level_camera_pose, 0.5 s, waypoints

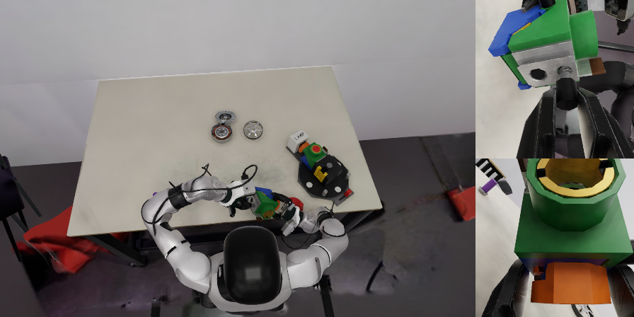R 112 941 362, -88 -31 37, 46 -78 44, 63. L 32 872 324, 60 80 2, 18 -11 -98, 16. Camera 1049, 0 87 50, 100 0 0
R528735340412469537546422544063 L508718331560580502518489402016

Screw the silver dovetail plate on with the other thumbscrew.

R528735340412469537545422544049 L511720332561579501518488402000
